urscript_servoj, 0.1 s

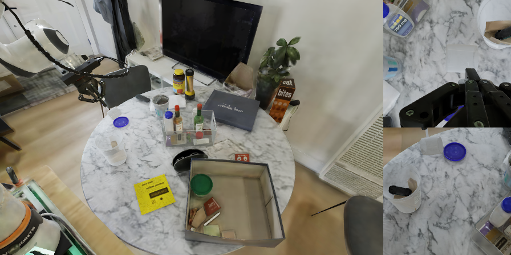R joints 13 7 26 -131 -37 125 -14, 438 231 232, 17 -42 -89, -95 17 -26, 1. Camera 135 -456 736, 58 41 -70, 59 -81 1
servoj([0.2226, 0.1222, 0.4482, -2.2814, -0.6486, 2.1806, -0.2398])
rq_move(252)

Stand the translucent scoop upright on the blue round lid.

servoj([0.3278, 0.3732, 0.4894, -2.0296, -0.8606, 1.9184, -0.6899])
rq_move(255)
